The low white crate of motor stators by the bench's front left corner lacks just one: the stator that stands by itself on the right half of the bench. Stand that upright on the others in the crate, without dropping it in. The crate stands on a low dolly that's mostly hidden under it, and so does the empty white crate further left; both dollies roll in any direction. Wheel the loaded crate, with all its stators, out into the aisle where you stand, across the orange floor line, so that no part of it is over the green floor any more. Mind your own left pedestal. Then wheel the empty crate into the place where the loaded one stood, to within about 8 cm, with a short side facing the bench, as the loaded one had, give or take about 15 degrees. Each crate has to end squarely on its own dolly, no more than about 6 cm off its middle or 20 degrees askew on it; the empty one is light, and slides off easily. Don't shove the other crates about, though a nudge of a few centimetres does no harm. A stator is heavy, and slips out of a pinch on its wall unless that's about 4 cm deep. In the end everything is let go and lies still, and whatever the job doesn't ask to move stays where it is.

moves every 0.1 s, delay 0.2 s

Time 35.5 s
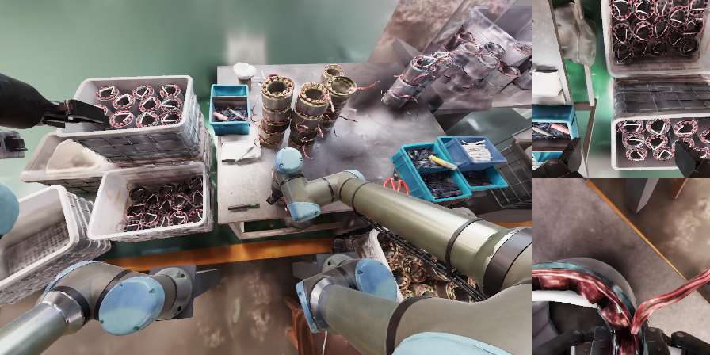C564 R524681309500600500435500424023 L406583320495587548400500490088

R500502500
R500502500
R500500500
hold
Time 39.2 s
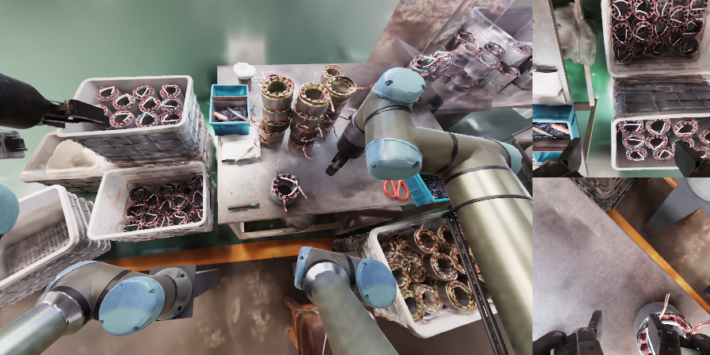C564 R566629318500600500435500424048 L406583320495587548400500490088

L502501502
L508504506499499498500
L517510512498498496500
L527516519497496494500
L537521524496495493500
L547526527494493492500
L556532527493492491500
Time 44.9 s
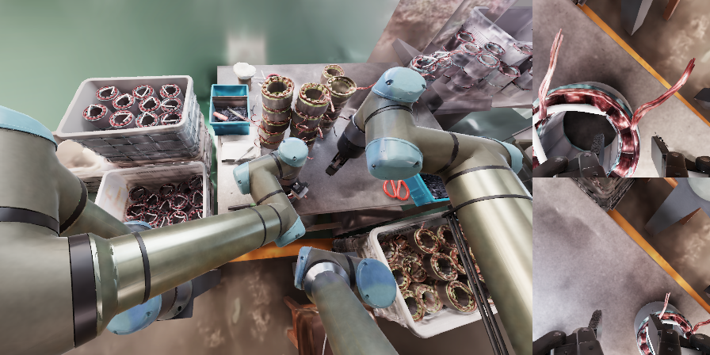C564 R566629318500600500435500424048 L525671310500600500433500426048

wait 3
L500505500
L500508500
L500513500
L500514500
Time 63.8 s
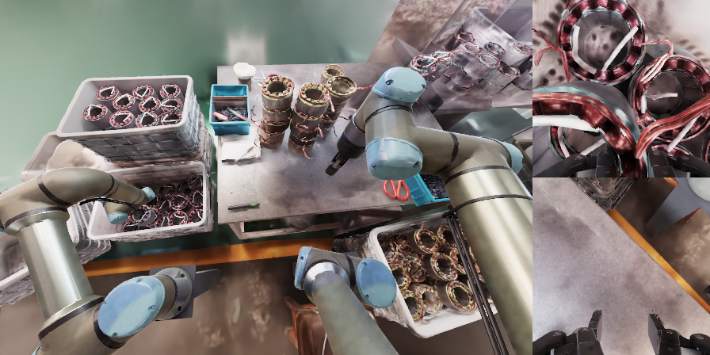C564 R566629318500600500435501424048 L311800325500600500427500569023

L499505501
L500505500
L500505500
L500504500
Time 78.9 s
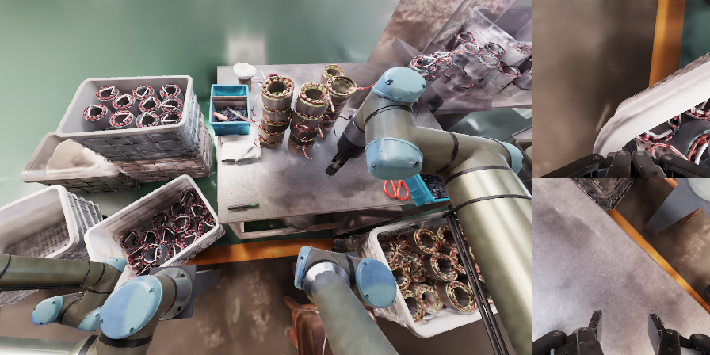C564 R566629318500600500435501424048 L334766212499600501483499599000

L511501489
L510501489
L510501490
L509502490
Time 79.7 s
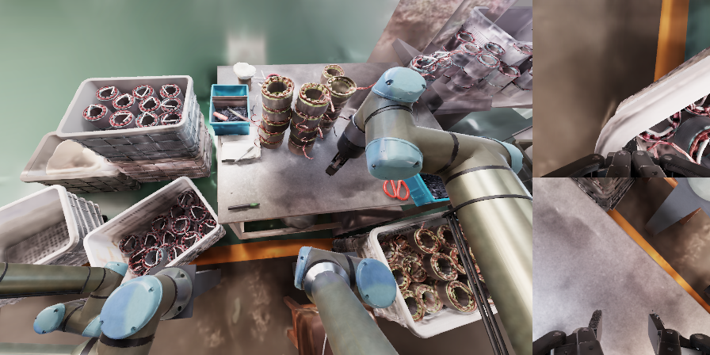C564 R566629318500600500435501424048 L339766206499600501484499599000

L510501489
L509501489
L507501492
L506501494
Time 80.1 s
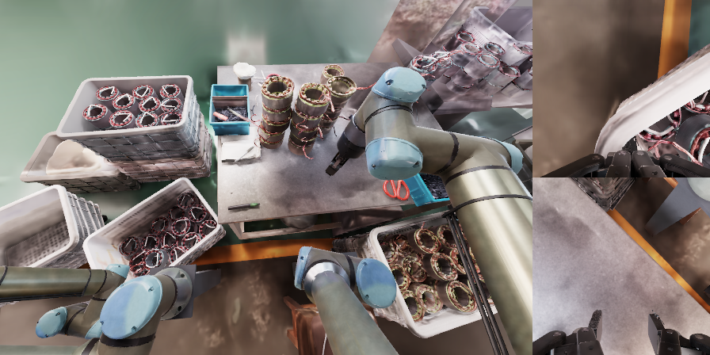C564 R566629318500600500435501424048 L341766204499600501484499599000

L505501502
L505501507
L506495510500504499500
L505489510500507499500
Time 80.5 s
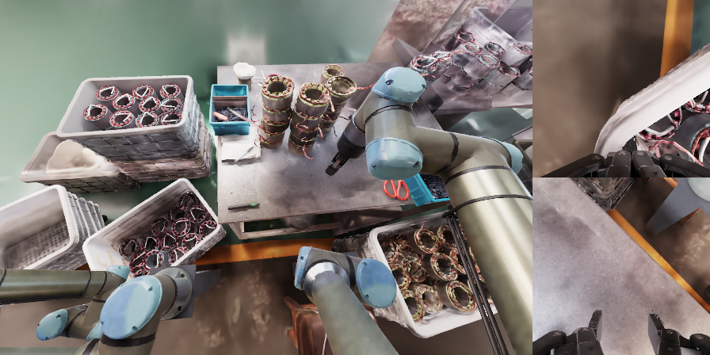C564 R566629318500600500435501424048 L342766204499600501484499599000

L507478514500509499500
L508471518500508500500
L510467520500509500500
L508467519500509500500
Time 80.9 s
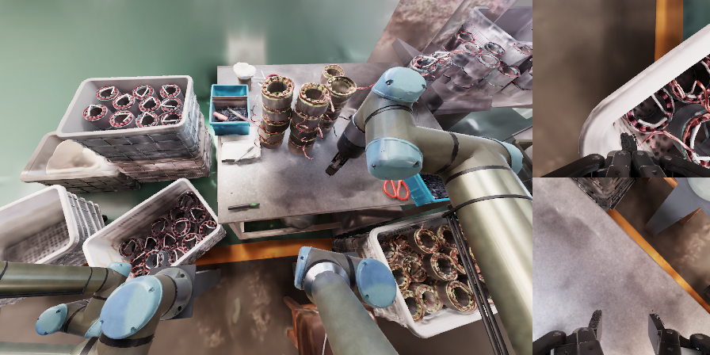C564 R566629318500600500435501424048 L344760208500600501493499600000

L507474515500509500500
L506480511500508500500
L504491505500505500500
L502496503
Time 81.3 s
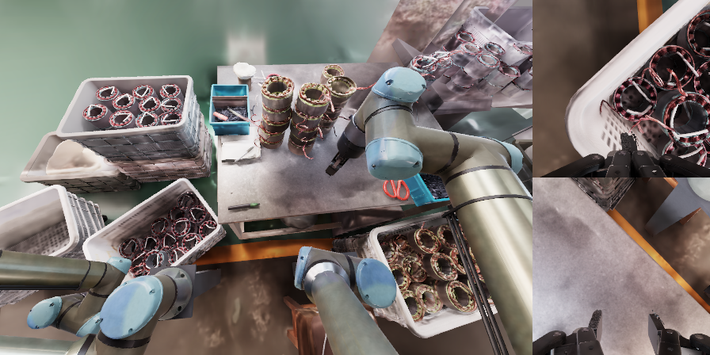C564 R566629318500600500435501424048 L346750214499600501504499600000

hold
hold
hold
hold
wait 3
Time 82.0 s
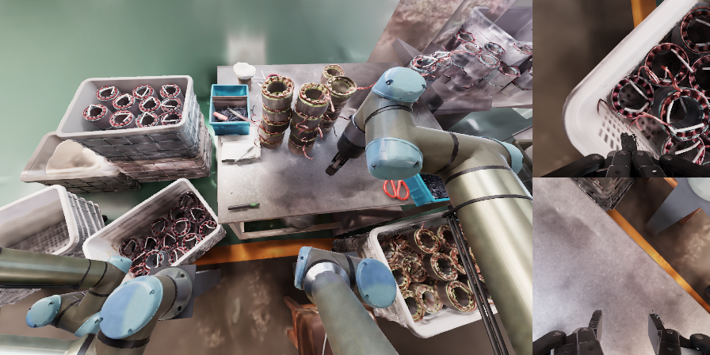C564 R566629318500600500435501424048 L346749215499600501506499600000

hold
L498500503500501500500
L494502513500503499500
L488504528500505499500
L481506546500508500500
L479507563500510500500
L481508579500512500500
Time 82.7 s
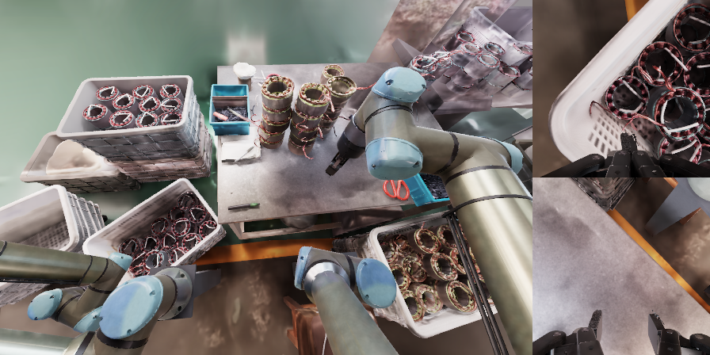C564 R566629318500600500435501424048 L344750223500600501511499599000

L486508592500514499500
L494507605500516499500
L504506616500517499500
L518505623500517499500
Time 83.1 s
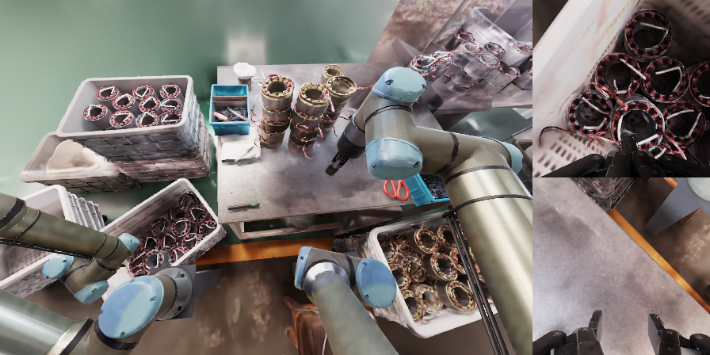C564 R566629318500600500435501424048 L339754259502600500530500595000

L533503626500518499500
L548501625500518499500
L563498621500518499500
L575497613500517499500
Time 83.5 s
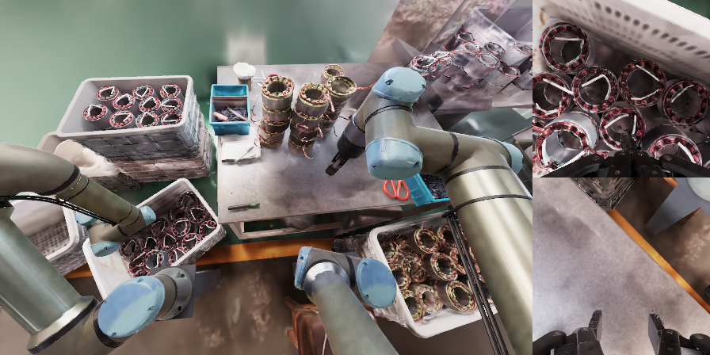C564 R566629318500600500435501424048 L350755298503600499548500588000

L585495602499517499500
L588494588499515499500
L588492573499514499500
L582492558500512500500
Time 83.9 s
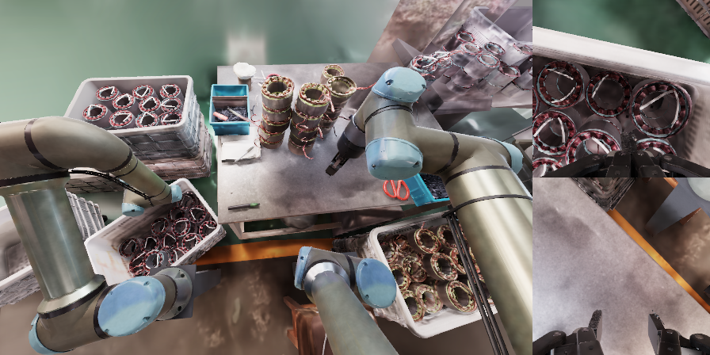C564 R566629318500600500435501424048 L379754335504600497565500576000

L572493544500510500500
L555494531500507500500
L534495519500504500500
L515497509
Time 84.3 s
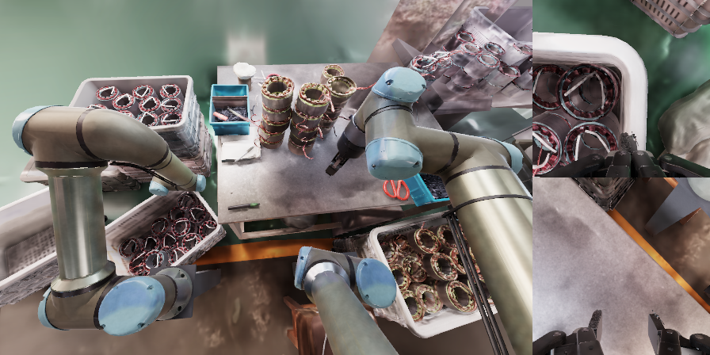C564 R566629318500600500435501424048 L408752352503600496575500566000

L504498504
L500498503
L500498502
L500498502
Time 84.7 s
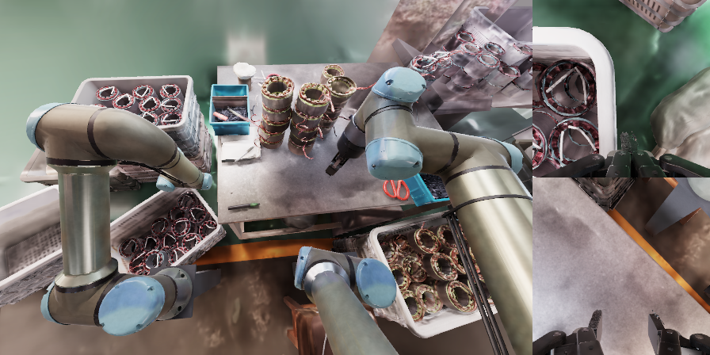C564 R566629318500600500435501424048 L410751353503600496576500565000

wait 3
L501506502
L502512504
L502517506
L502516505500499500500
L500516502
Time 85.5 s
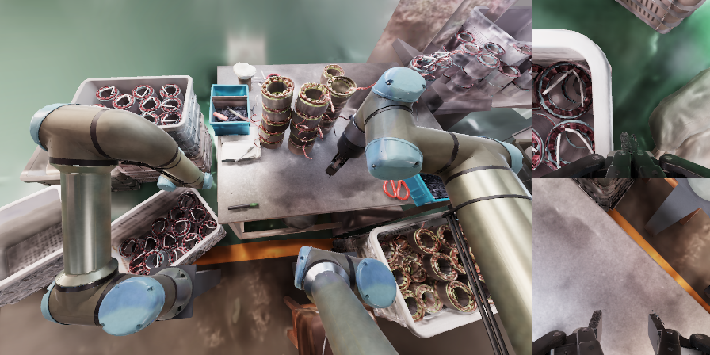C564 R566629318500600500435501424048 L410754355503600496576500565000

L499517499
L498518498
L497518498
L497518498
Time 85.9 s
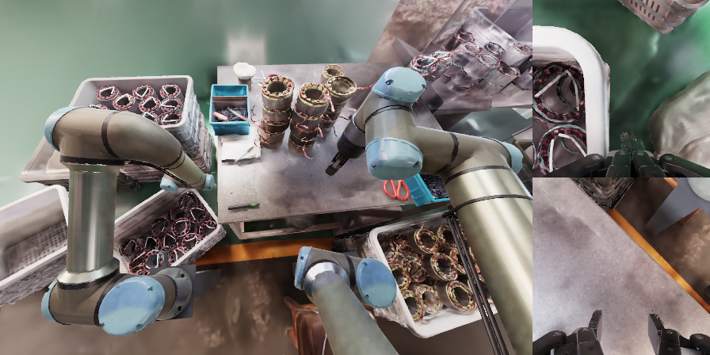C564 R566629318500600500435501424048 L410760355503600496575500566000

L497518498
L498513498
L498507498
L498502497
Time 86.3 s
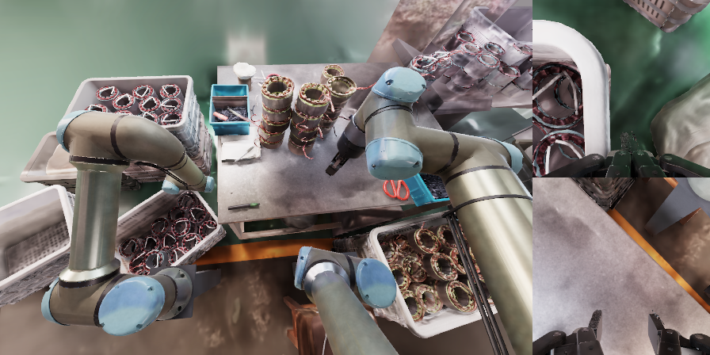C564 R566629318500600500435501424048 L409765355503600496575500566000

L497502497
L497502496
L496502496
L497501496500499501500
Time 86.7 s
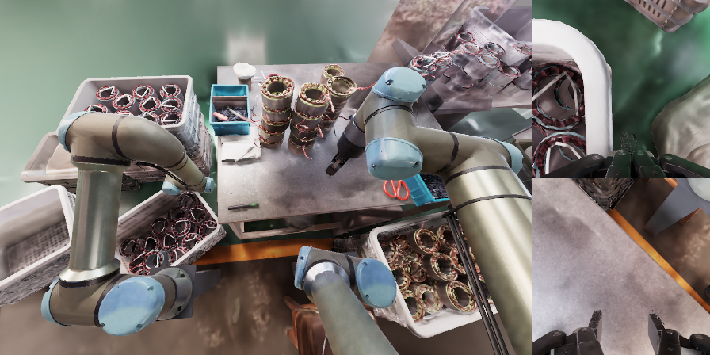C564 R566629318500600500435501424048 L409765355503600496575500566000

L496501496
L496501496
L494501495500499501500
L493502495
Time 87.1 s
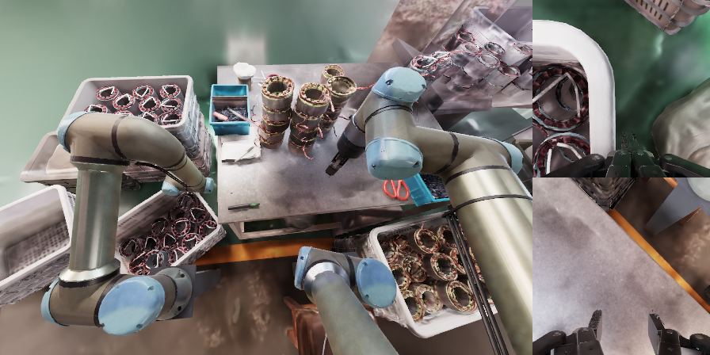C564 R566629318500600500435501424048 L408765355503600497575500567000

L491502494501498501500
L490502493
L490502492500498502500
L490503491
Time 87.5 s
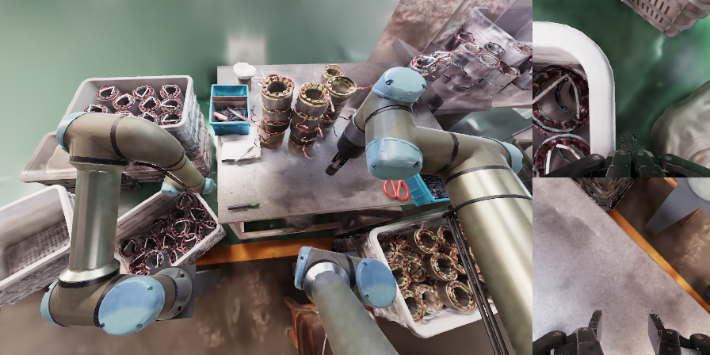C564 R566629318500600500435501424048 L407765355503600500574498568000

L489503491500498502500
L489503490
L488503490500498502500
L488503490499498502500
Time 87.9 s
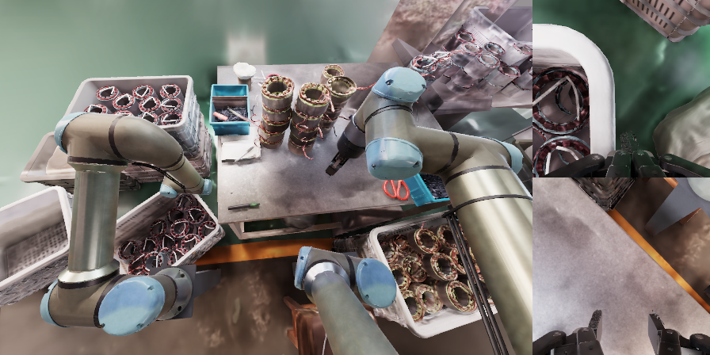C564 R566629318500600500435501424048 L404765354501600501572498569000

L488503490499497501500
L489503490
L489503490498498500500
L490503489498498501500
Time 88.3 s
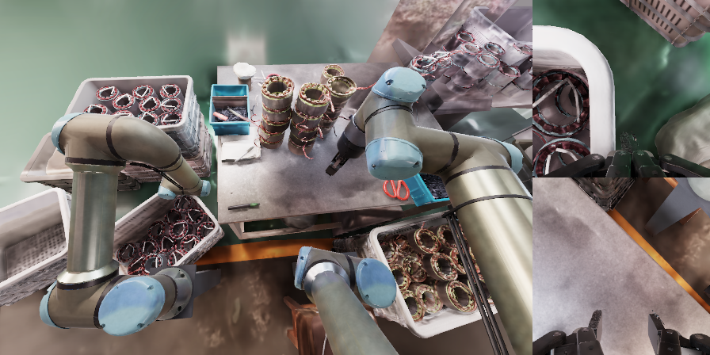C564 R566629318500600500435501424048 L401765353501600502571498571000

L490503489498498501500
L489503490
L489503490499498501500
L489502490499498500500
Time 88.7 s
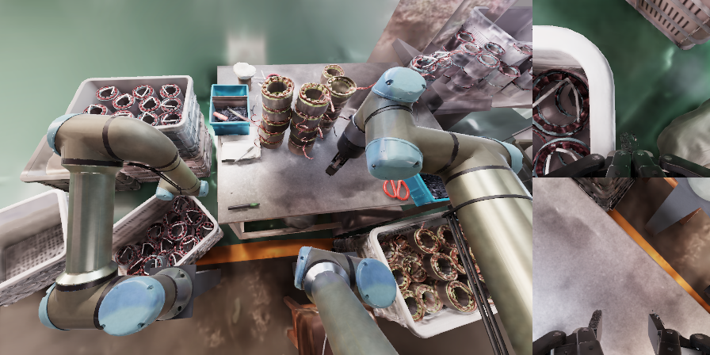C564 R566629318500600500435501424048 L399765351501600501569499572000

L490502490499497500500
L489503489498497500500
L490503489498498501500
L490502490
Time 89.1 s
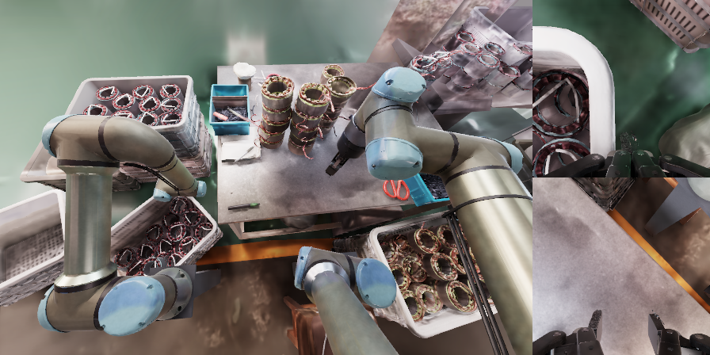C564 R566629318500600500435501424048 L396765350501600501567499574000

L490502490499498501500
L490502490
L490502490499497500500
L490502490
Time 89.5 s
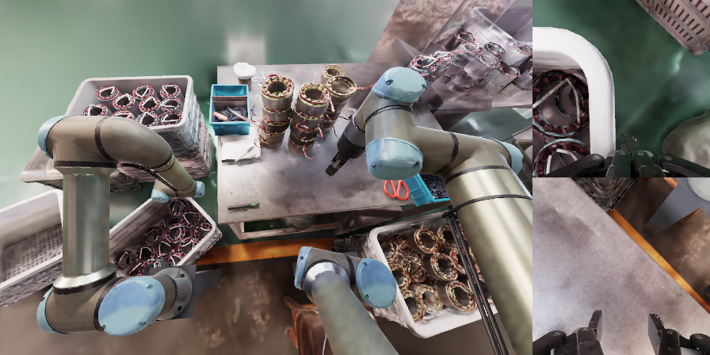C564 R566629318500600500435501424048 L393765348500600501566499575000

L490502490499498500500
L491502490
L491502490499498501500
L491502490499498501500
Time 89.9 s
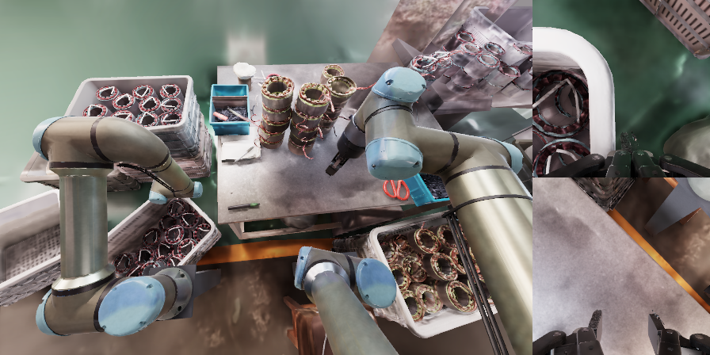C564 R566629318500600500435501424048 L390765347501600501564499576000

L490502490499497500500
L490502490
L490502490498498500500
L491502490498498501500
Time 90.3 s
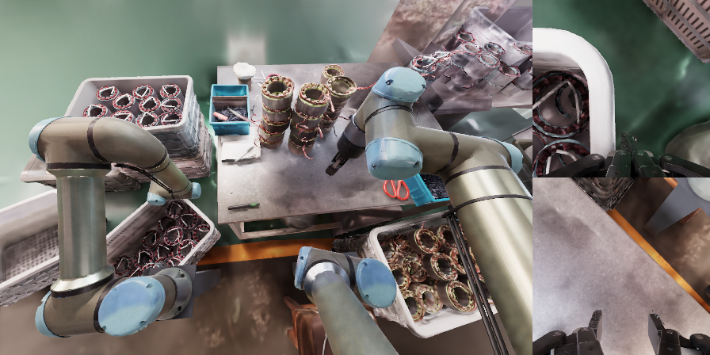C564 R566629318500600500435501424048 L388765345501600501562498578000

L491502490
L491502490499498501500
L491502490499498500500
L491502490
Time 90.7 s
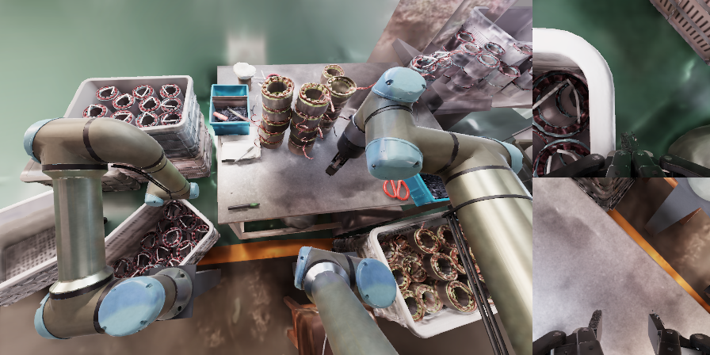C564 R566629318500600500435501424048 L385765343500600501561499579000

L491502490499498500500
L491502489499498501500
L491502489
L491502489499498500500
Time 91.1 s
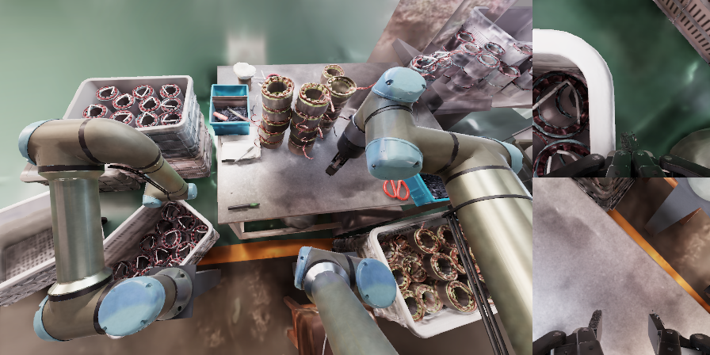C564 R566629318500600500435501424048 L383765342501600501559499580000

L491502489499498500500
L492502489499497500500
L492502489
L492502489
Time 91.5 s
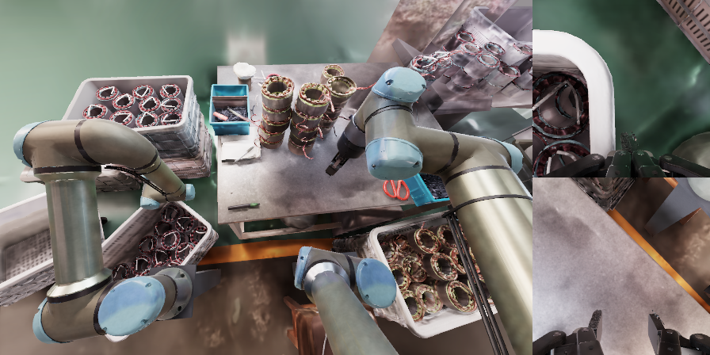C564 R566629318500600500435501424048 L380765340500600501557499582000

L491502489498498500500
L492502489
L492502489498497500500
L492502490
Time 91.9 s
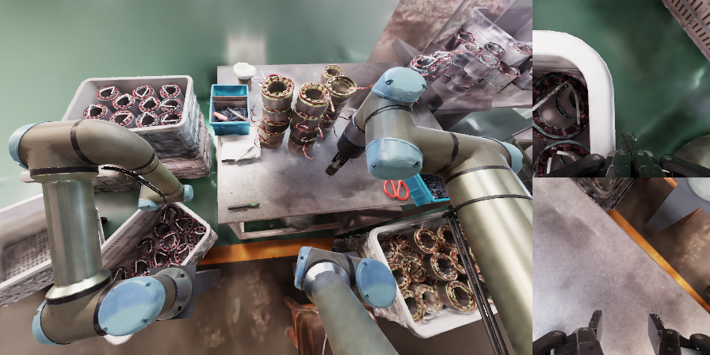C564 R566629318500600500435501424048 L378765338501600501555499583000

L492502490
L492502490499498500500
L494502491
L495502491
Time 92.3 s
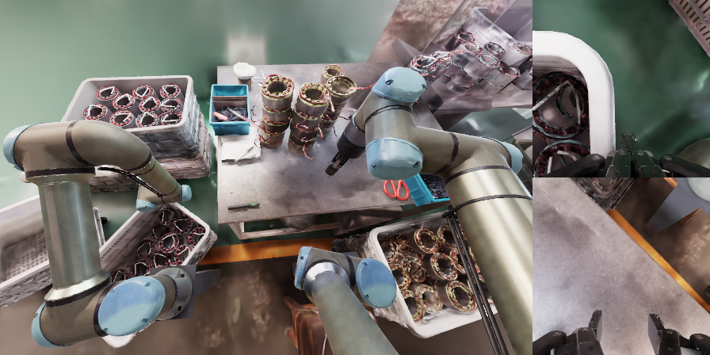C564 R566629318500600500435501424048 L376765336501600501554499584000

L495502491
L495502491499499501500
L495502491
L495502491
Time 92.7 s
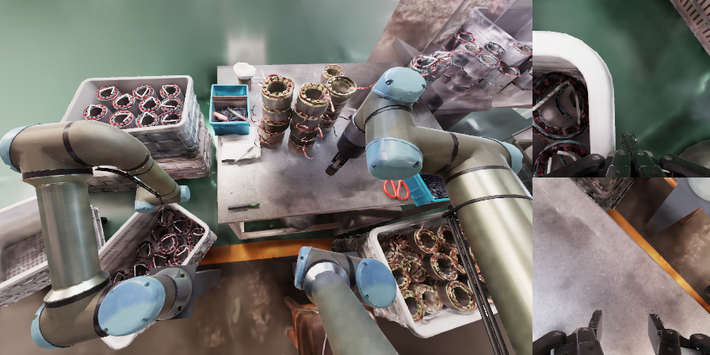C564 R566629318500600500435501424048 L374765335501600501553499585000

L496502491499499500500
L496502492
L496502492
L497503492
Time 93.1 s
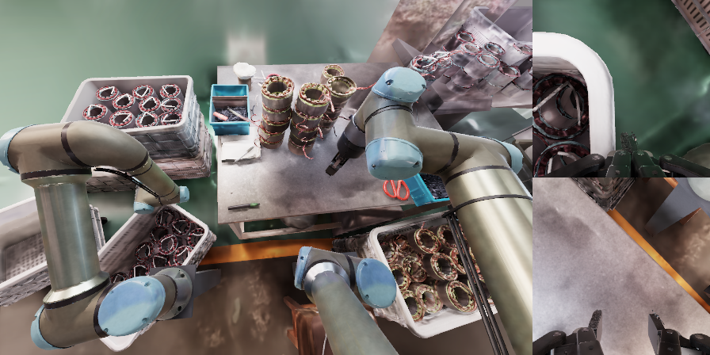C564 R566629318500600500435501424048 L373765334500600501552499586000

L497502492499499500500
L497502492
L496502492
L497503492
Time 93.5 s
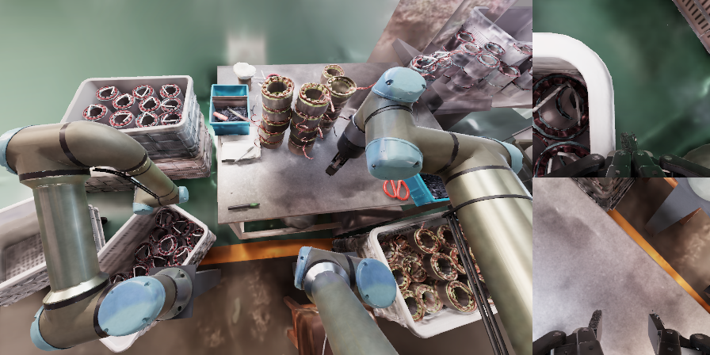C564 R566629318500600500435501424048 L372765333500600501551499586000

L497503492499499500500
L497502492
L497502492
L497502492
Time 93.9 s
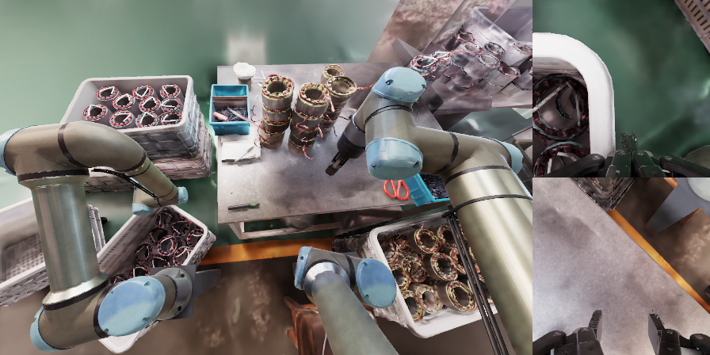C564 R566629318500600500435501424048 L372765333500600502550498586000

L497503492498499500500
L497502492
L497502493
L498502493
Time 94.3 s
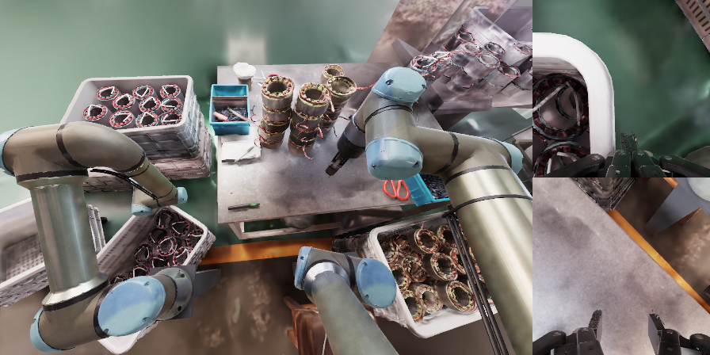C564 R566629318500600500435501424048 L371765332500600501550499587000

L499502494
L499502495
L499502495
L499502495
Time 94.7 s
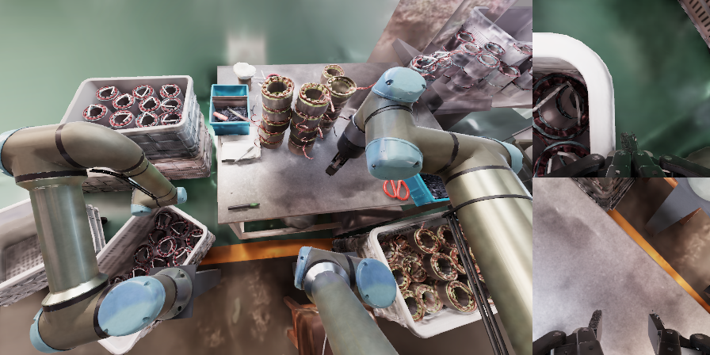C564 R566629318500600500435501424048 L371765332500600501550499587000

L499502495
L499502495
L503502493
L506502491
L510502489
L510503489
L510503489
L510503489
L511503488
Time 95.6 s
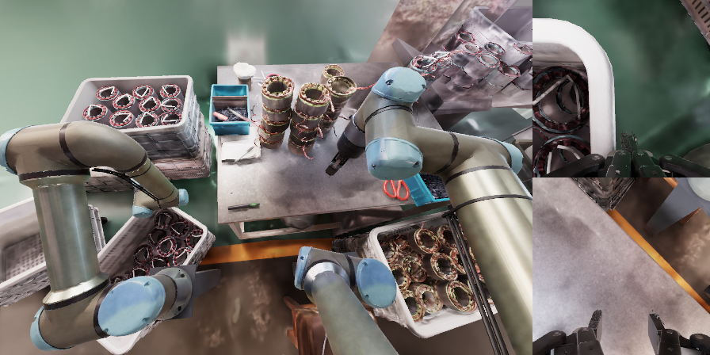C564 R566629318500600500435501424048 L374765330500600501550499587000

L511503488
L510503488
L510502489
L505503489
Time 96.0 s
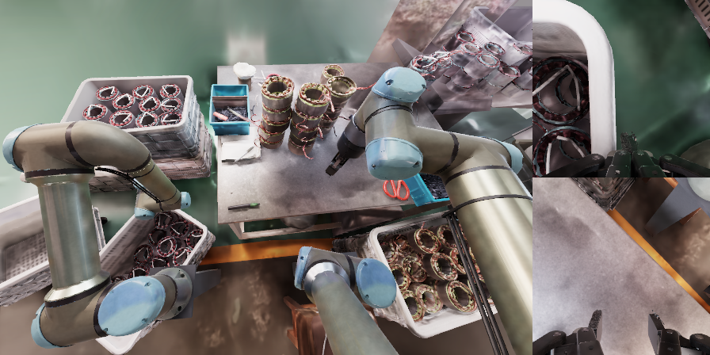C564 R566629318500600500435501424048 L377765328500600501550499587000

L501503490
L497503490
L496503489
L495503488
